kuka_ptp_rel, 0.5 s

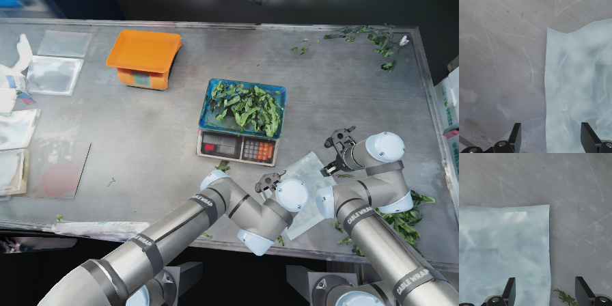R joints -77 -90 -134 -38 93 -19, 442 -321 76, 14 9 -99, 54 -84 0, 62. L joints -131 -101 -118 -52 90 -74, 276 -115 75, 0 0 -100, 53 -85 -1, 62. Camera 169 -7 942, 35 7 -93, 3 -100 -6

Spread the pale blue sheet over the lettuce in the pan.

R: PTP_REL {A1 0.04, A2 0.15, A3 0.05, A4 -0.24, A5 -0.01, A6 0.07}
L: PTP_REL {A1 0.06, A2 0.16, A3 -0.05, A4 -0.12, A5 0.00, A6 0.08}
